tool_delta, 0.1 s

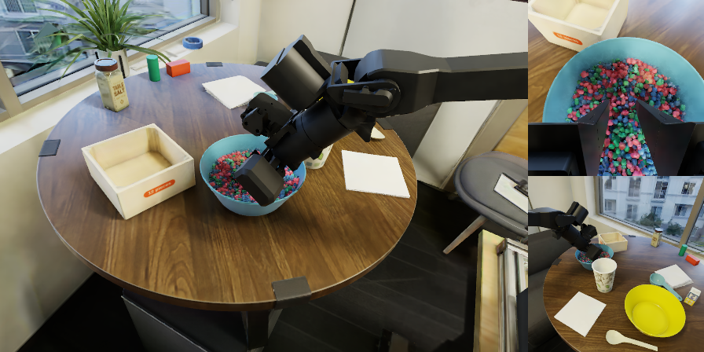R 15 338 384, -54 80 26, 43 -1 90, 31. Camera 397, 7 67 74, 100 -10 0

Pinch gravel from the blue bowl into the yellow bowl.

R497500504500499500501
